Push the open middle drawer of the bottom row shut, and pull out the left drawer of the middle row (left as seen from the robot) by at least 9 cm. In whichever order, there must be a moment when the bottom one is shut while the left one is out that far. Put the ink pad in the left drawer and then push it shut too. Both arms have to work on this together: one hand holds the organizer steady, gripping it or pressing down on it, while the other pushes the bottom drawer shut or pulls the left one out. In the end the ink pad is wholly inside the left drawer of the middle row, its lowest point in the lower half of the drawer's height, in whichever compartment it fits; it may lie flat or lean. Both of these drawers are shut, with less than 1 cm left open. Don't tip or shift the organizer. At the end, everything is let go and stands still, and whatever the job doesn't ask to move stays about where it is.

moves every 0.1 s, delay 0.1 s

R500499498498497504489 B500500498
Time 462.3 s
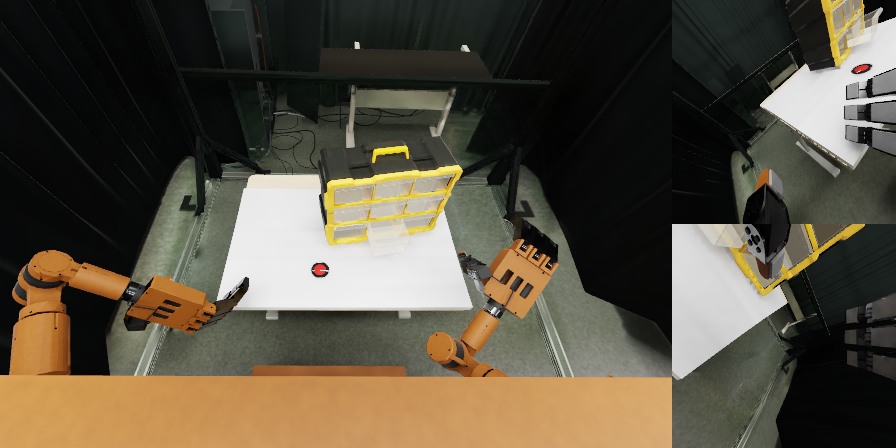C553 R606677359483579558402491483114e606639242 L397690339467527591594505533121e386637247 E500554

R498499496497493507489
R499499491494488514500 L502500500
R498498488491483520500
R499498484489478524500 L509500501498497497460
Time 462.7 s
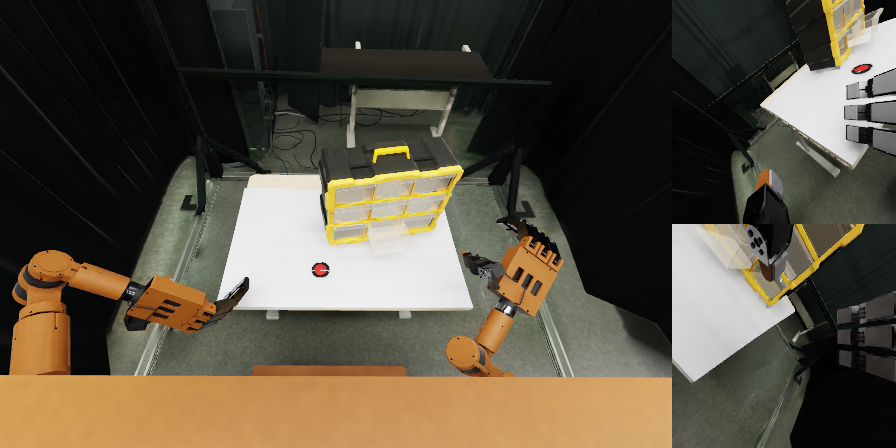C553 R605675358463578550408474472103e619636234 L397690339467527591594505533121e387637247 E500554

R499498482487476528500 L516500503497493493460
R501498480486475529500 L531500507494486486500
R501497480487475529500e560459488 L544501509491480480495
R500497481484477527500 L556499513490475475500
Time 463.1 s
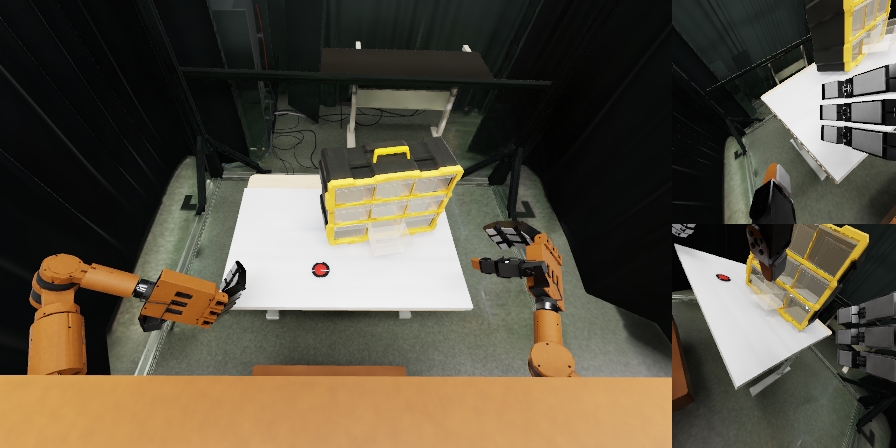C553 R604673351420558515442434452103e643625221 L407691340458540582588495548079e395638249 E500554

R501501488493485516500 L535499508494485484500
R500500486495484519500e439543470 L537499509494484484500e538515502
R497504480490478528500e466532500 L553506512489475476500e553506498
R494485478490472538500e508508527 L563507515489472472500
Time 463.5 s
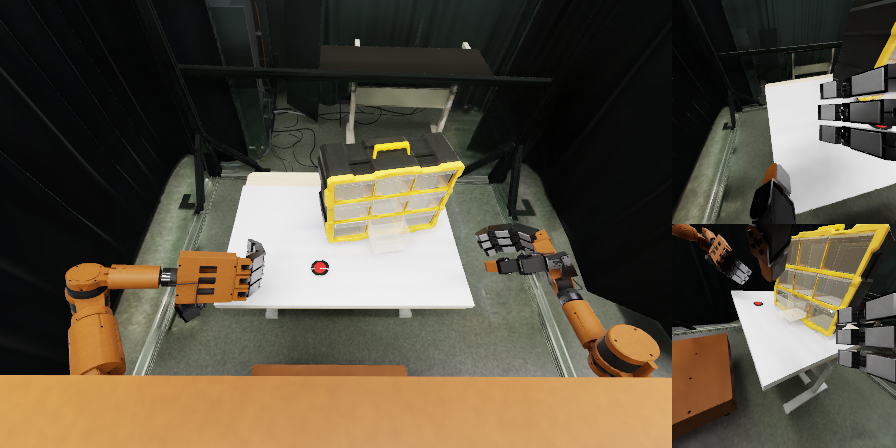C554 R605670342407534488475414455103e637623209 L424687346452563561566479573078e412636251 E500554

R494491480487476534500 L563511513488472472500
R494494487485484530500 L562516513488471472500
R486499493482495527500e557466534 L561520512487472472500e533486487
R483500498478504526500 L561522512487472472500e511497479
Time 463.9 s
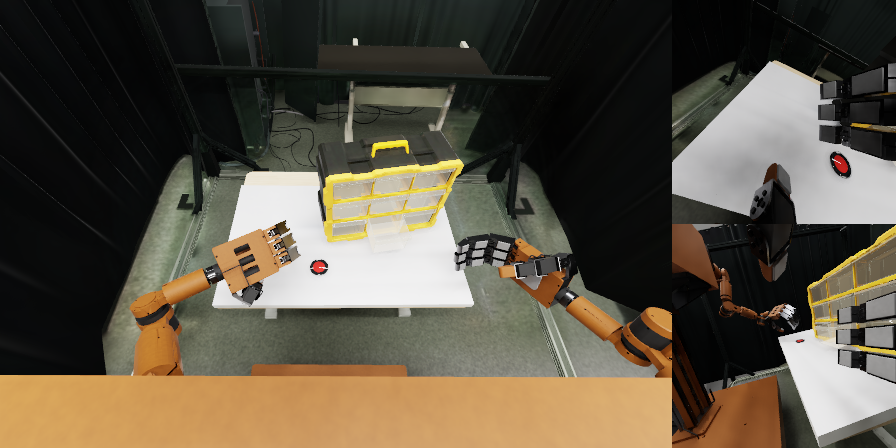C554 R600665335411481459532409473103e648619221 L452691351466589529519476595078e435628250 E500554

R479505502473513525500 L553521511489475476500
R475507505471518522500 L547519508490478478500
R472507505470519522500 L533513506493484484500
R471508504470519522500 L521508504495491490500
